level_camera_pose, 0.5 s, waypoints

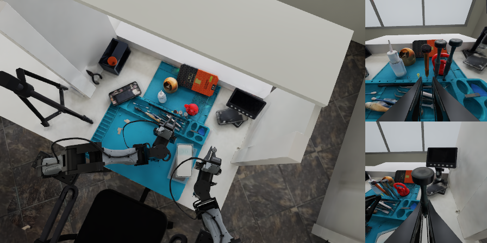R 124 954 73, 28 17 94, 96 2 -29, 10. L -40 1028 209, 42 18 89, 91 0 -42, 20. Camera 1098, 0 98 20, 100 0 0
R531738268528517594596502471010 L490757302542518589591500458020

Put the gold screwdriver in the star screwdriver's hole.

R531740268528519594596501471000 L490757302542518589590500457019
